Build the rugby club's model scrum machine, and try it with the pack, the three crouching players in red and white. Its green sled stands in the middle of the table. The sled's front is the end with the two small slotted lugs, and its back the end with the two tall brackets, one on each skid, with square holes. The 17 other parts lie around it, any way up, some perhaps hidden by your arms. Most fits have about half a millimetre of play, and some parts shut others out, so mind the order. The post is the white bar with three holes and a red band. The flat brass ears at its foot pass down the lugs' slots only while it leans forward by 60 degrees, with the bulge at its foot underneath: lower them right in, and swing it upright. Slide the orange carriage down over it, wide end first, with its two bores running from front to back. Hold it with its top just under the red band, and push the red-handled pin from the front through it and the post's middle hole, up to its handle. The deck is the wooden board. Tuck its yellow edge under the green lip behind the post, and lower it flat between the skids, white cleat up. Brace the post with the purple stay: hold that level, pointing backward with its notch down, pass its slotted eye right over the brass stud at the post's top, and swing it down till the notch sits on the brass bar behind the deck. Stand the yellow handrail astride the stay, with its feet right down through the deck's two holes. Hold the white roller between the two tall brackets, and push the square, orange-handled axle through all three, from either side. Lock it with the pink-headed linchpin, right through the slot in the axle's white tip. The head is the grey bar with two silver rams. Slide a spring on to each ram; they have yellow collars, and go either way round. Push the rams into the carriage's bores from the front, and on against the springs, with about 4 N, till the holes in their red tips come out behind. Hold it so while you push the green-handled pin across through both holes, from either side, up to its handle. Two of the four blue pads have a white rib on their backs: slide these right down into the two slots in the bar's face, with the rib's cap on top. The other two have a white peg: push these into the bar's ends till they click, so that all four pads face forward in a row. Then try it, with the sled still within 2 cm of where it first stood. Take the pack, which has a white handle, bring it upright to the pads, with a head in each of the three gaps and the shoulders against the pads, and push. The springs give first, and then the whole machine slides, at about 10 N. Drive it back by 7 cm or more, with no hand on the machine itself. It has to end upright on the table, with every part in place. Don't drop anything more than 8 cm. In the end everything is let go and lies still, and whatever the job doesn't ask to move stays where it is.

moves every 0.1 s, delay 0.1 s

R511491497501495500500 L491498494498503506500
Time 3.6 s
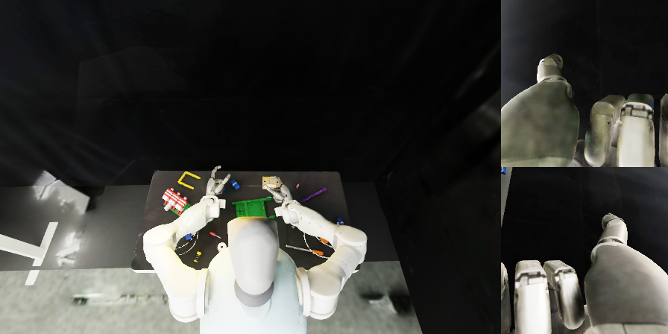C558 R528804413413498549460446426095e609759320 L473796428577487562449545573095e410759321

R521482494502491500500 L481496487495506512500
R535476493503487496500 L466492480492509520500
R541473490504482493500 L458489474490512525500
R548473490504482487500 L450487473489512527500
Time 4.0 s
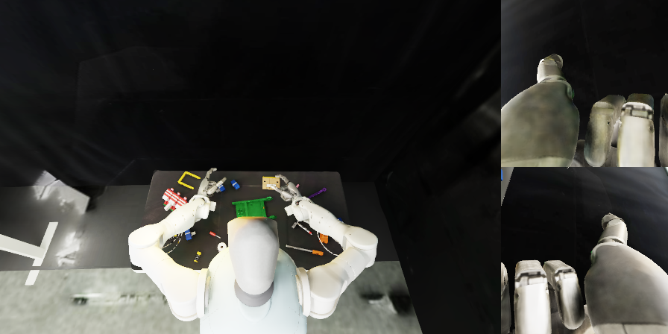C558 R539796410405500532472450418095e616752315 L465794420585511552449540576095e400748315

R548476489504483483500 L452487472489512528500
R549478489503485478500 L451487471489513529500
R548482489502487474500 L453486472489513528500
R546485489501490471500 L454487472489512527500
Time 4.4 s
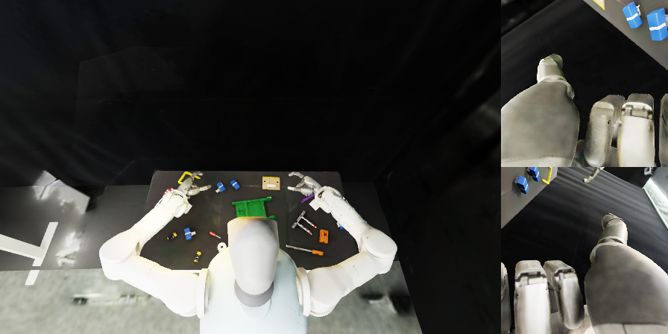C558 R559787404404528508481461410095e624740307 L445790408579555528450531581095e388732301

R544488489501493469500 L455488471489513527500
R542491490500496468500 L460490474490512524500
R541494490500499467500 L466491479492509521500
R535497492500501471500 L476493485495506515500
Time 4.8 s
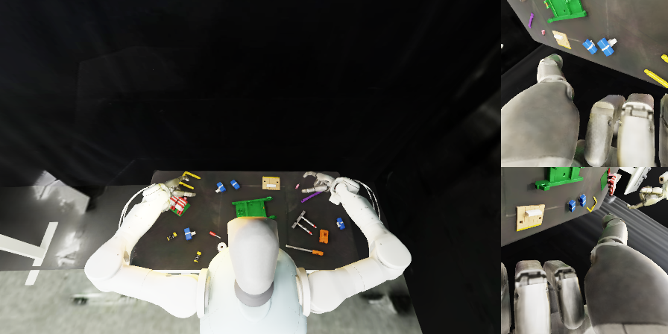C558 R578783399428569499473471408095e628732300 L426787396555584505454525585095e384727291

R528500494499503476500 L485495490497504509500
R519501495499502483500 L493498495498502504500
R512501497500502489500
R506500499500501495500
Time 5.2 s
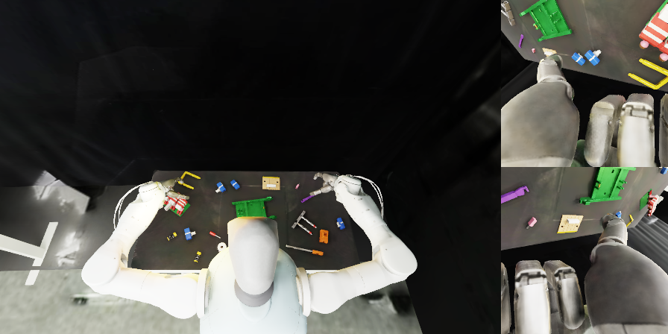C558 R588783396454589500463480409095e629730297 L421785392544590499456523587095e383727289

hold
hold
hold
hold
R488497489500496498460
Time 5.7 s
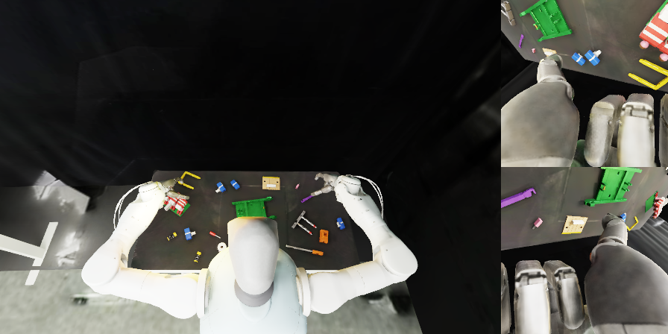C558 R589783396456590500462481410095e629730296 L421785392544590498456523587095e383727289

R476493478501491496460
R464494471503484494462
R454497467504478492478
R451502470504476492494
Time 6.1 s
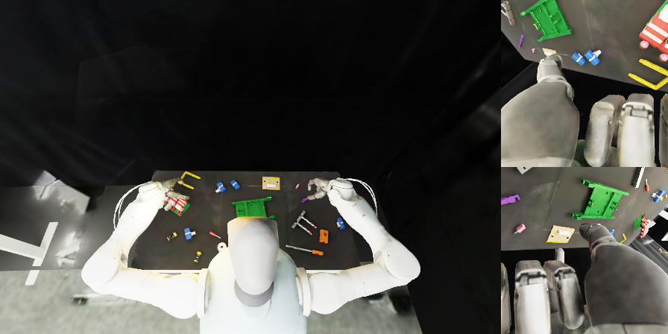C558 R577781386463593494479486403033e630729294 L421785392544590498456523587095e383727289

R451506473504475493500
R450510475504472493500
R452513477504472494500
R453516478504471495500
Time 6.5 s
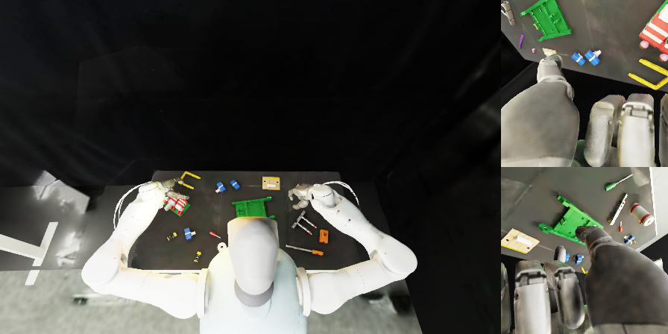C558 R556784375478597489517493402028e628729299 L421785392544590498456523587095e383727289

R453519479504470495500
R454521480504470495500
R455523480505469496500
R457525481505469497500
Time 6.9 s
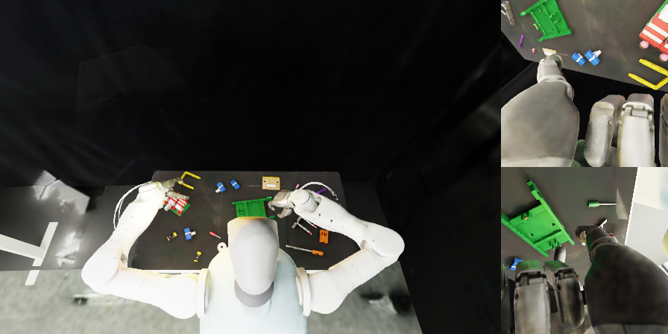C558 R536792367491599488559496419028e622729312 L421785392544590498456523587095e383727289

R458527481505468498500
R459529482506468498500
R461530482506468498500
R465530482506469499500
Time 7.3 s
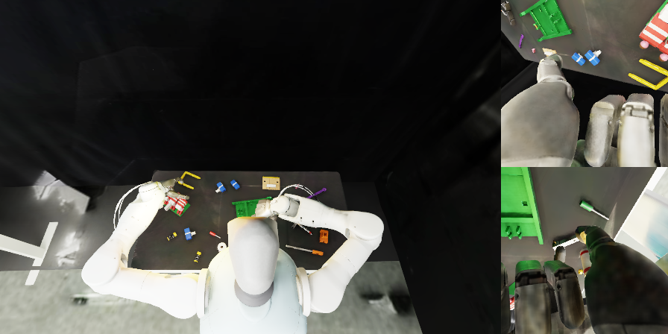C558 R519804360499600495590499456028e610730326 L421785392544590498456523587095e383727289

R467531483506470500500
R474526486505475500500
R480521488505480500500
R483519490505483501500e472491515
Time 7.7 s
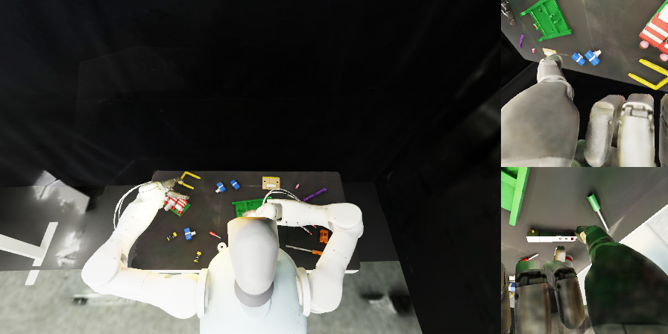C558 R506816355500600504600500495028e597733336 L421785392544590498456523587095e383727289

R485518490504484501500e471487514
R486516492505484501500
R486518490505484501500
R487518489504484501500e471494509
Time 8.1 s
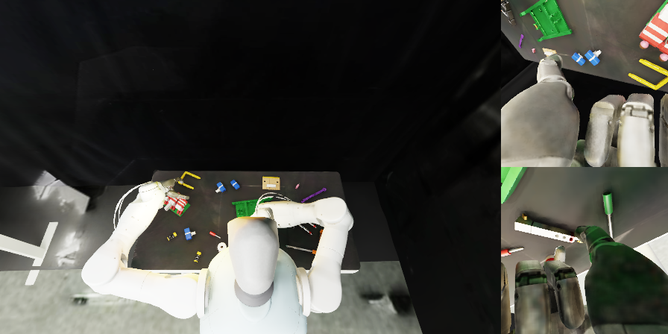C558 R500824351496599511598501520028e586731341 L421785392544590498456523587095e383727289

R488517489505484502500e468489509
R488515490506484502500
R489515489506483502500
R493507490505487503500
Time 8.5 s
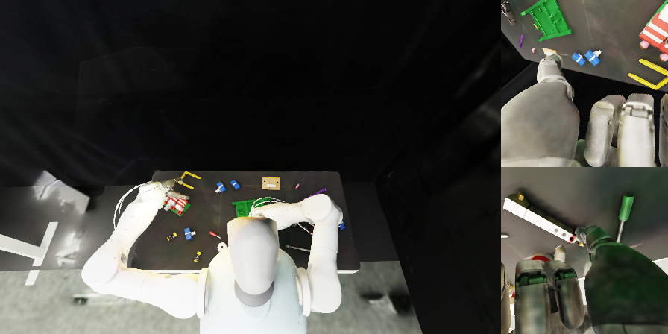C558 R494831347490598518590501544028e575729344 L421785392544590498456523587095e383727289

R496498492503491502500e481480502
R498497497502496501500e485483501
hold
hold
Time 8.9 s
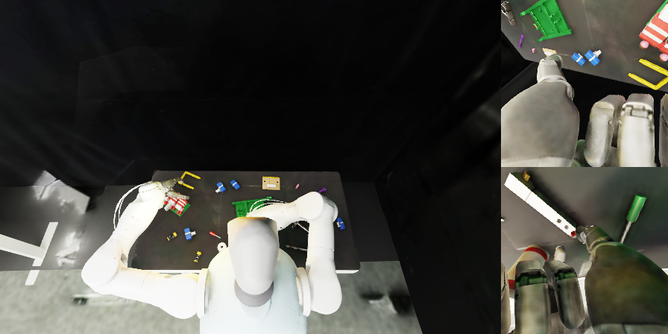C558 R492832345486597521584501554028e569726345 L421785392544590498456523587095e383727289

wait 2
R498512501
R497523501501501501500
R498521499e478502501
R498514500e481500501
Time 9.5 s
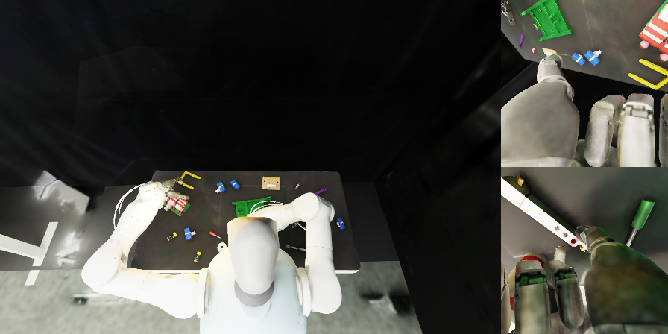C558 R492838345485596522585501553028e566728346 L421785392544590498456523587095e383727289

R499506500
R500502499
hold
hold
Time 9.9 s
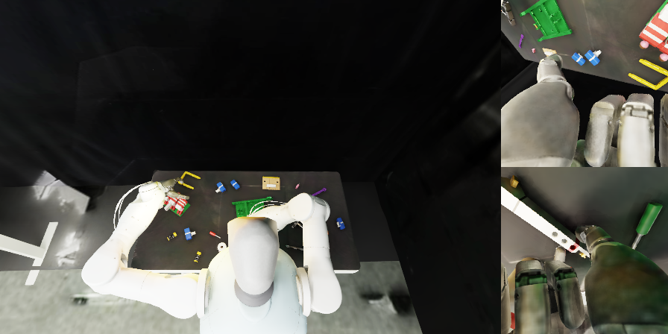C558 R492840345485596522585501553028e562728346 L421785392544590498456523587095e383727289

R500501499
R500501498
R499502499
R500502500e490495500
R500502499e489494500
hold
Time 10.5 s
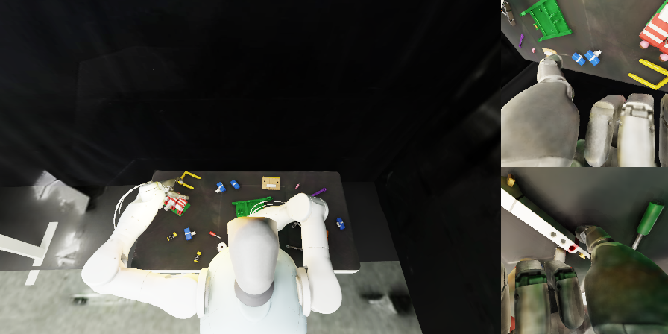C558 R492841345485596522585501553028e560727346 L421785392544590498456523587095e383727289

R500502500
R500502500
hold
hold
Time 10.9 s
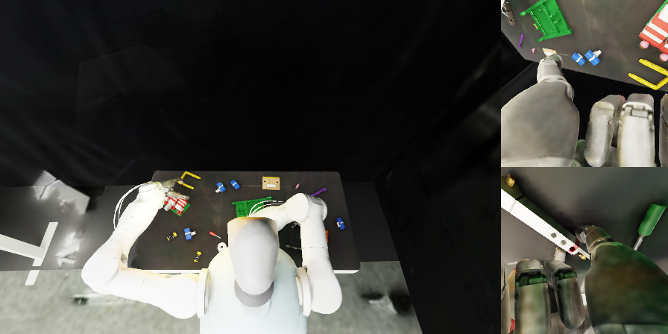C558 R492841345485596522585501553028e559727346 L421785392544590498456523587095e383727289

hold
Re495497500
Re495497500
hold
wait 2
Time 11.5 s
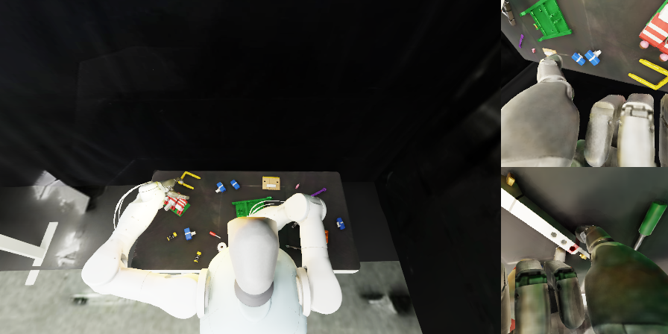C558 R491842345485596522585501553028e558727346 L421785392544590498456523587095e383727289

hold
R500500500500499501471
R500500500500499501471
R500500500500500500490
R500500500500500500490
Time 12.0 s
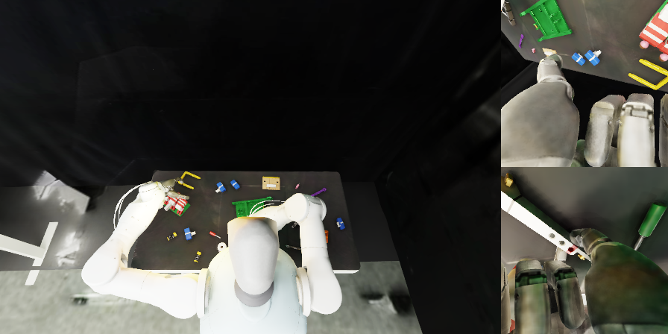C558 R492842345485596522585501553014e558726346 L421785392544590498456523587095e383727289

R500500500500500500490
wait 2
R500486501
R500473501499501500490
R496465511496513502490
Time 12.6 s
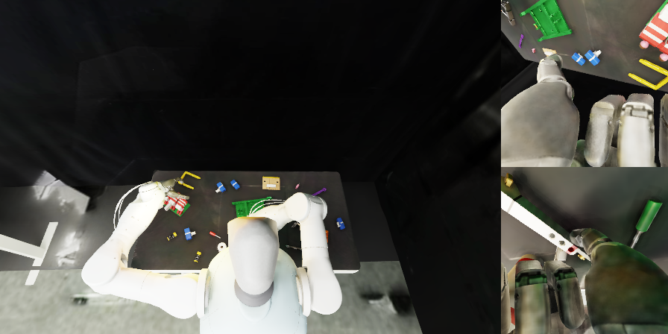C558 R492838345485597521585502553014e559724345 L421785392544590498456523587095e383727289

R493462519492524504490
R491468526489531505490
R490474529488535506490
R489478530487537506490
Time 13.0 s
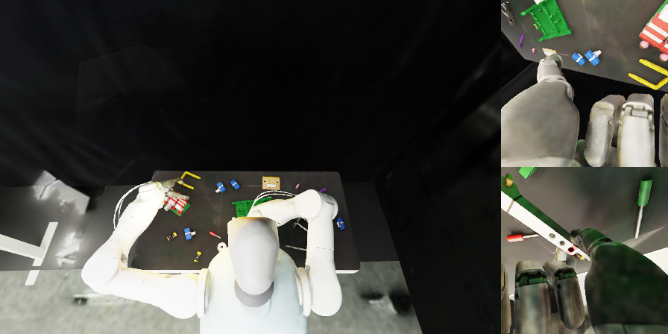C558 R489823353485598514598512516014e567718344 L421785392544590498456523587095e383727289

R489481529487537506490
R489485530487538506490e517514499
R489488530486538506490e513517500
R489491529486538506490
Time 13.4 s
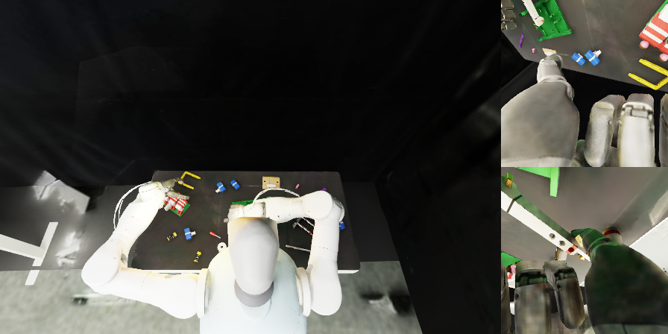C558 R484816366481598504588519457014e574722344 L421785392544590498456523587095e383727289

R489492529487537506490
R489497528487537506490
R489501529487537506490
R490508524488532505490
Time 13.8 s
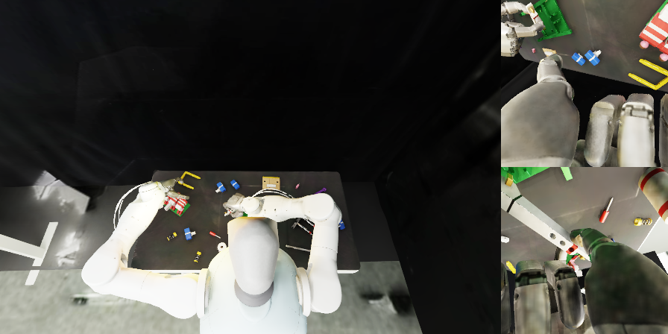C558 R479813378471596498547512413014e575729344 L421785392544590498456523587095e383727289

R491513519490527504490
R494516511494516503490
R497517505497507502490e487505501
R499510502499503501490e491499501
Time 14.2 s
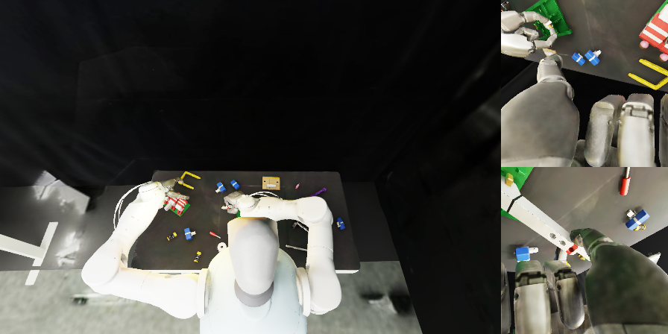C558 R475819385465594497516502401014e570737345 L421785392544590498456523587095e383727289

R498501500
hold
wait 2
R499503499501501499490
R498506498502502498490
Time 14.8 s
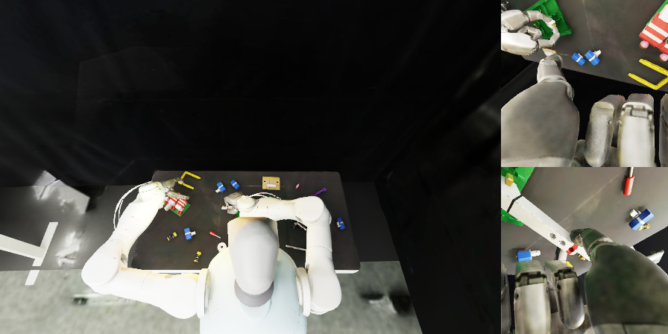C558 R475820385465594497514503401014e568737345 L421785392544590498456523587095e383727289

R498509498
R499511499
R500507499e495497501
R500502499e496494501
